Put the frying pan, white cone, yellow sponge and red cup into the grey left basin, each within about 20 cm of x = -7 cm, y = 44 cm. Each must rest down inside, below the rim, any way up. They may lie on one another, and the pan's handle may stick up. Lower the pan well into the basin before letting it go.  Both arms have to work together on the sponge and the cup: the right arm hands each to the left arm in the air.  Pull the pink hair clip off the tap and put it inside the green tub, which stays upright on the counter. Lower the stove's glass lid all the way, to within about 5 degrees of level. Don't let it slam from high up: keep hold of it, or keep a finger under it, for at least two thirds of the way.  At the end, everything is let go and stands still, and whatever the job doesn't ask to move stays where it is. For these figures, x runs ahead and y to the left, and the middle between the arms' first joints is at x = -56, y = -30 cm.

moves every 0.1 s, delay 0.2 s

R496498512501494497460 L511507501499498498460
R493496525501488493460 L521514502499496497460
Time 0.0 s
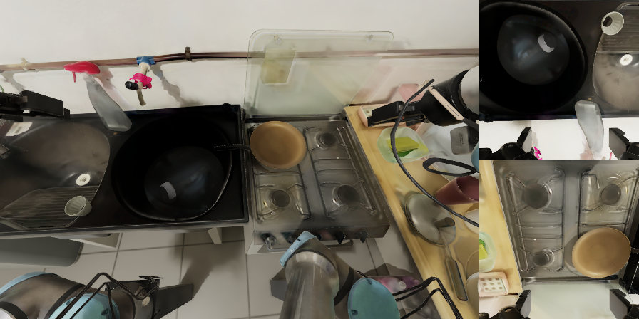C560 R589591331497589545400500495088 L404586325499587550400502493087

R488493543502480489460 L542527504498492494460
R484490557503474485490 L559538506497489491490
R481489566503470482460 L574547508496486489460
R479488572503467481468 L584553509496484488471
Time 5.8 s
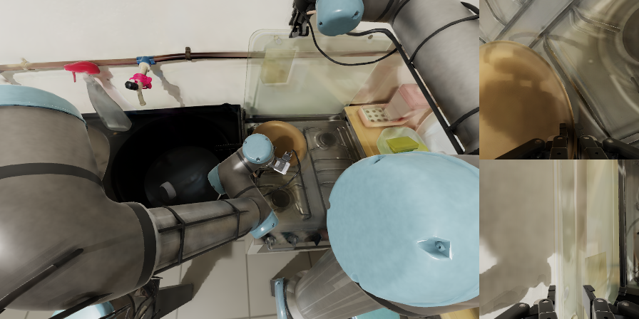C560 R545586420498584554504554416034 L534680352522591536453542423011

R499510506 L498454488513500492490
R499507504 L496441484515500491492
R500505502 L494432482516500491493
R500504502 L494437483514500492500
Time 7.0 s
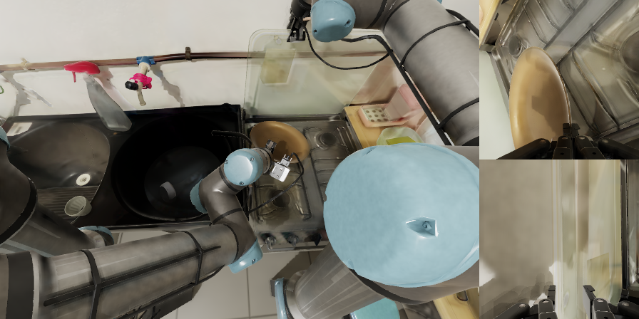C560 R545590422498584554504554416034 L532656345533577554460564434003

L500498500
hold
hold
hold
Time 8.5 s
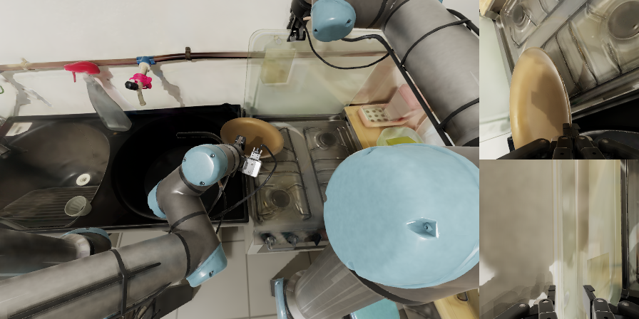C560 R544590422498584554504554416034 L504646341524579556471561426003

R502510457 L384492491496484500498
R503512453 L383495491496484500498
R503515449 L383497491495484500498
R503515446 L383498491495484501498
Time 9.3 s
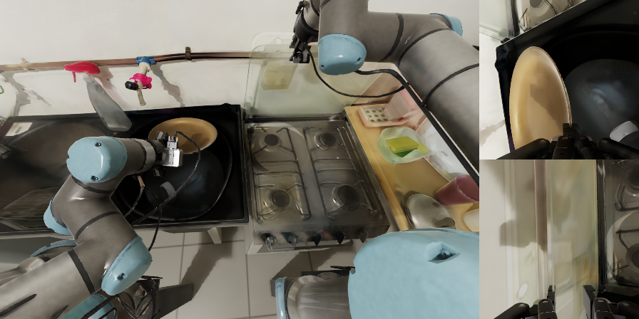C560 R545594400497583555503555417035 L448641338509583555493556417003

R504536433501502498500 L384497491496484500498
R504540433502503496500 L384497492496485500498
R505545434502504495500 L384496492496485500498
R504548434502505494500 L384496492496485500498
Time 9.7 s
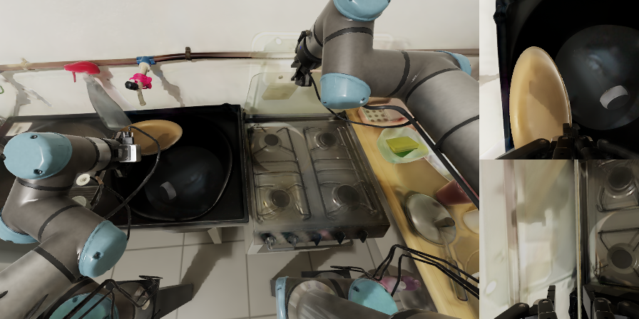C560 R546601385498583556503556417035 L420641337501585553504553415003

R504551436502505493500 L383496492496484500498
R504554438502505493500 L383495492496484500498
R504557441502505493500 L383496493496484500498
R504559444502505493500 L383496493496484500498
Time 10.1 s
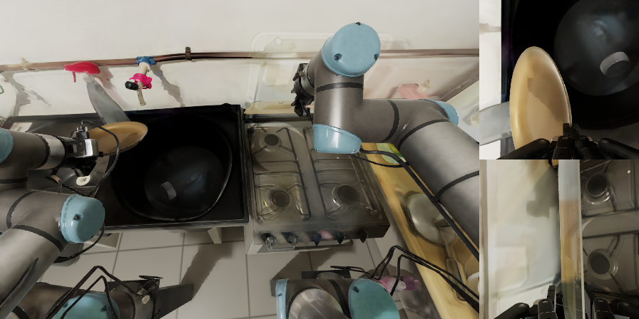C560 R547612369504582557503557418035 L392640335494587549515550414003

R503562447501506493500 L383496493496484500498
R503564450501506492500 L383496492496484500498
R503567454501506492500 L385499493496485500498
R503569457502505492500 L388503493496485500498
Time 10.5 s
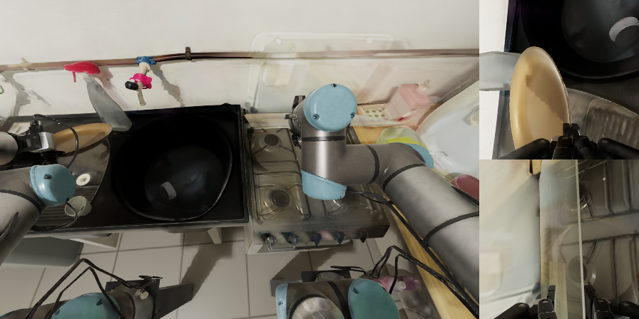C560 R547626355511581558503558418035 L364639334488588545526547416003

R503570462502505493500 L399516496496486500498
R502571466502505493500 L409528498496487500498
R502568471502505494500 L427549502497489500498
R502565475502505494500 L442565506498491500498
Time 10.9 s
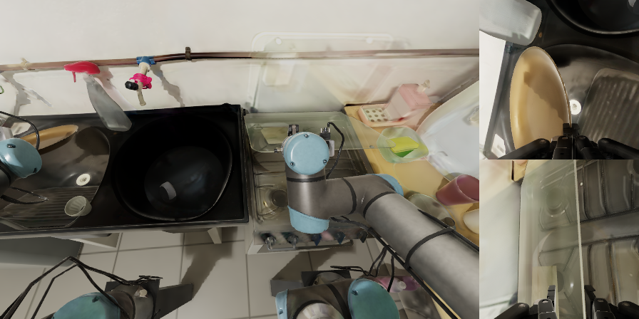C560 R548643345519579558503558419035 L337640333482590540537544418003

R501559480502504495500 L458584510498493500498
R501555483501504495500 L470596512498494500498
R501550487501504495500 L479601513498495500498
R501546489501503496500 L485602512499496500498
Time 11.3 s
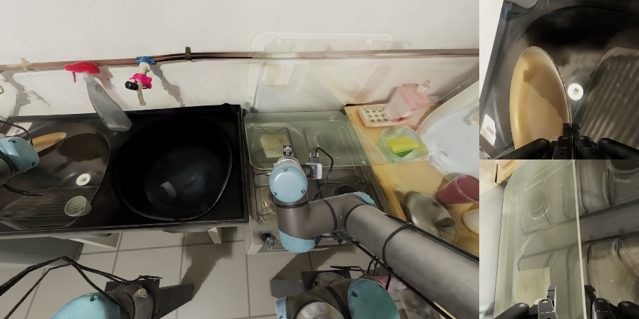C560 R548658339526577558503559419035 L322654335479591537543542420003

R501541492501503496500 L488598512
R501536494501503497500 L491594511
R501526496501502498500 L493587510
R500517497 L494582509
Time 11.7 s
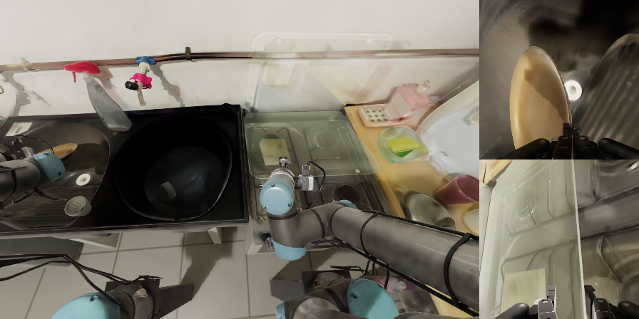C560 R549670336530576557503559420035 L318678338477591535546542422003

R500509498 L495569507
R500505499 L497558505
R500502499 L498546504
L499539502
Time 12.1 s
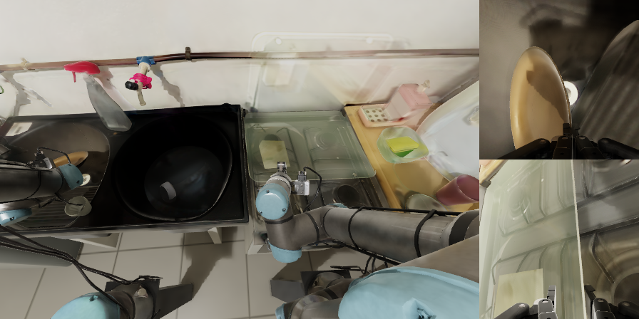C560 R549675335532575557503560420035 L316697340477591535546542422003

L499528501
L500518501
L500510501
L500505501
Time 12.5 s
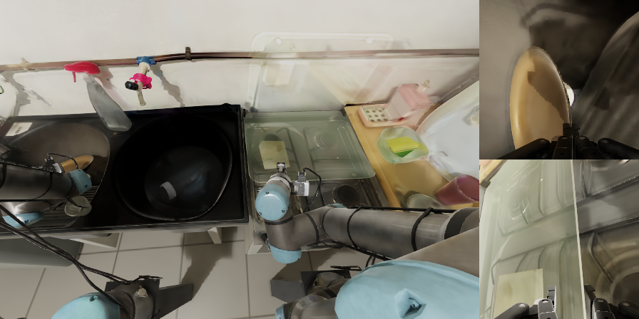C560 R549675335532575558503560420035 L316707341477591535546542422003

L500503501
hold
hold
hold
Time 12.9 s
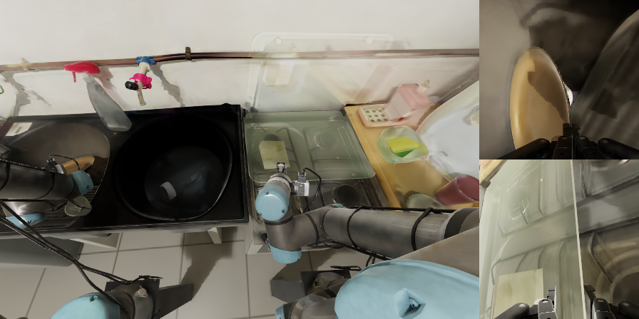C560 R549675335532575558503560420035 L316709341477591535546542422003

hold
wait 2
R500500495 L500500500500500499540
R501500489 L500500500500500499540
R501500483 L500500500500500499540
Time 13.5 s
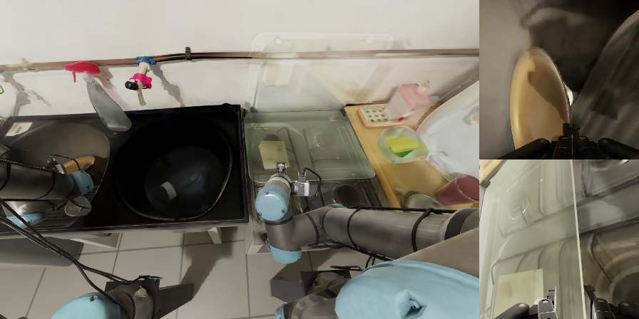C560 R549675335532575558503560420035 L316709341477591535546542422003

R501500479 L500501499500500500540
R503489481 L500501499500500500524
R505479484 L500501499499500500508
R512458488 L502489495
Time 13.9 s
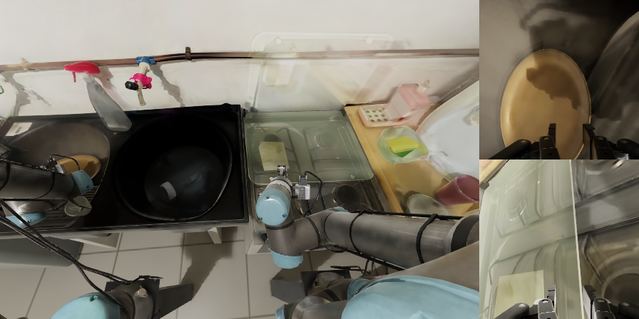C560 R549675332532575558503560420035 L316709341478591535547541422038

R518438491 L505477491
R535432499495499500538 L506455490
R549430507491499500538 L506438490
R569441517485498501538 L506419491
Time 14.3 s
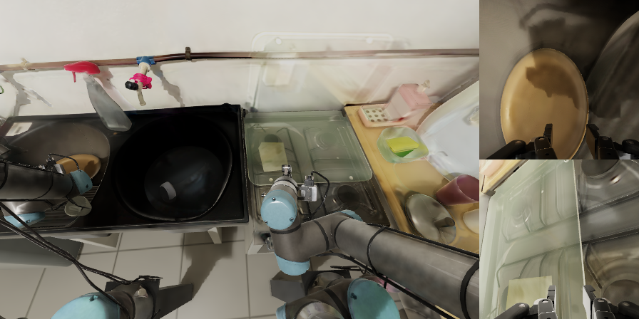C560 R551666329532575558503560420035 L316707341478591534547541422043

R584452525481497501538 L506406491
R596461531478496502530 L514406480500500500486
R602467534476496502516 L522410469500500500486
R606470536476495503500 L536424450500500500486
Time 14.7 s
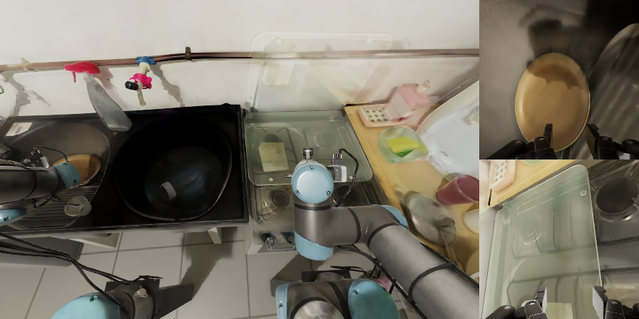C560 R566651333531581550504551414063 L317689338478591534547541421043

R608471537475495503500 L547438434
R609473537475496503500 L557450422
R609474538475496503500 L562458414
R609478538476496503500 L566466415502496498500
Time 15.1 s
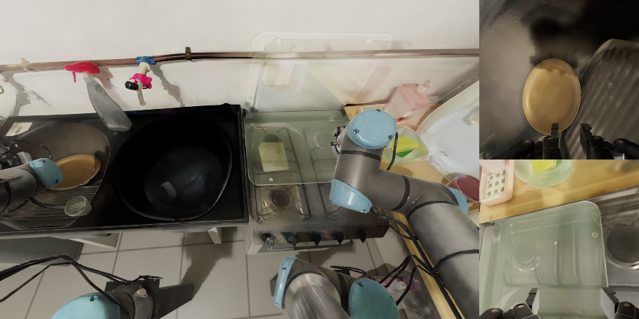C560 R591643342529590534506533406072 L324669328478591534547541422028

R609482539476496503500 L569472419503492496500
R610490540478496502500 L571481431506483492500
R611496540480496502500 L573488441508476488500
R607503540482497502500 L575496456510467483500
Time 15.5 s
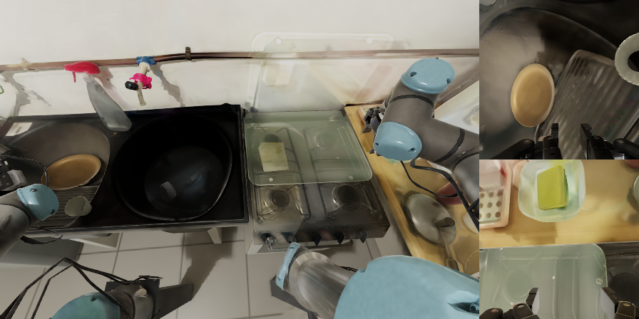C560 R617637351526595516509514401072 L340660308478591535550541424028

R604508539484497502500 L576502467513460479500
R587510533487498502500 L574506477514456477500
R571510527490498501500 L572508483514453476500
R547508517493499501500 L560509487512460479500
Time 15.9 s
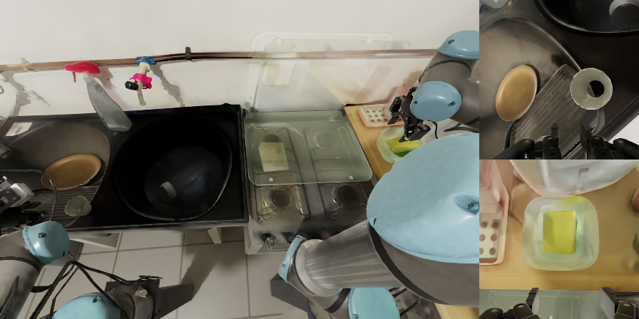C560 R643636361524597502512499401072 L358657296481591537572539442028

R528506510495499501500 L549508491510466482500
R515505505 L533506494507477488500
R507504503 L520504496505486493500
R503503501 L510503498503493496500
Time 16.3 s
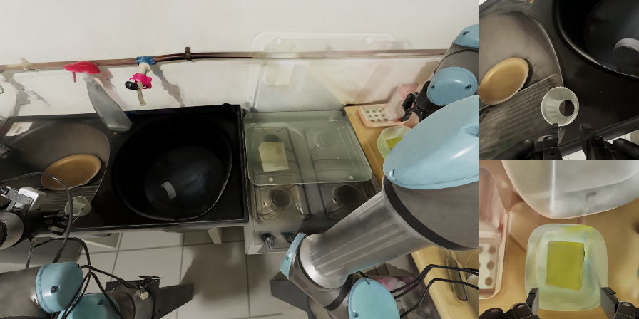C560 R657637365524597495513492401072 L373659292484590540593528474028

R501503501 L505502499501497498500
R501503500 L502501499
R500502500
hold
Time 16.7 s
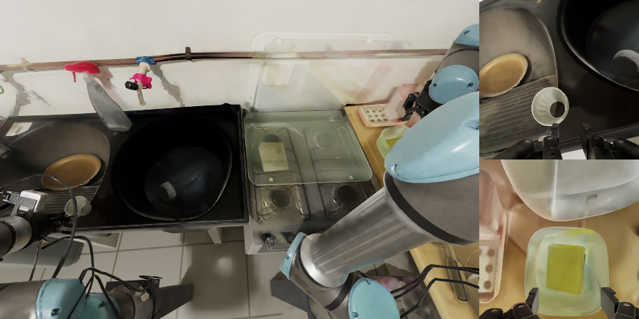C560 R658638366523597494513491401072 L377659292485590542596524484028

hold
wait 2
R505510499502502500507 L500507509
R510521499503503500507 L499515517
R518537499505505500507 L498527527
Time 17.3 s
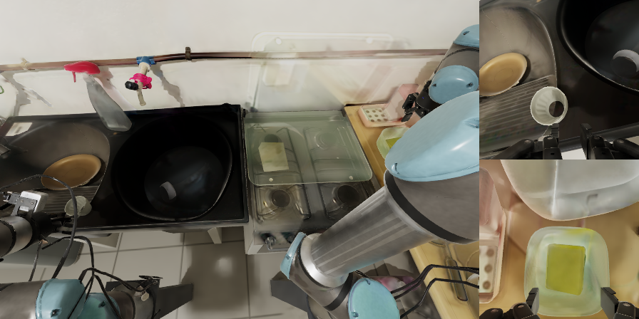C560 R658639366523597494513491401072 L377660292485590542596524484028

R524550498505506500507 L497538534
R523554498504505500500 L495540531
R521555498503504500500 L495539527
R516549498502502500500 L494535520
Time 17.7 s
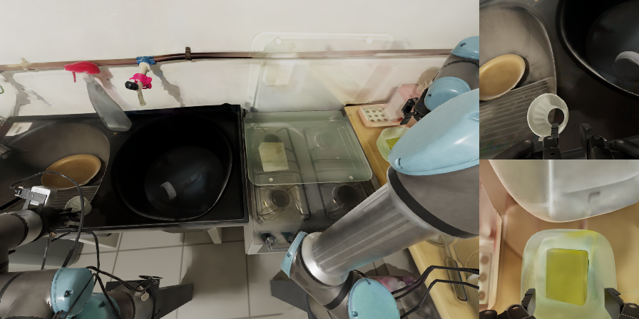C560 R662646366523597496510494401079 L377665297485590542596524484028

R512542499 L495530515
R509536499 L496521510
R507531499 L497514506
R505522499 L498508503501499500472
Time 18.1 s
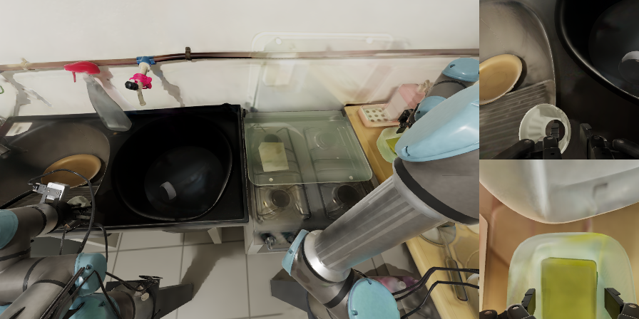C560 R666658365523597498508496400079 L376674303485590541596524483028

R503515500 L499505502501499500472
R502509500 L499502501501500500472
R501505500
R500500500500500500460 L499500501500500500488
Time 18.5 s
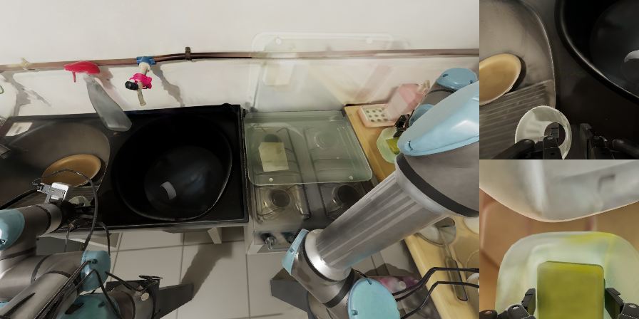C560 R667664365523597498508496400079 L375676304485590542596524484021

R499496500500500500460 L500500500500500500495
R499495500500500500460 L500500500500500500495
R499494500 L500500500500500500495
R499491500500500500460 L498491501
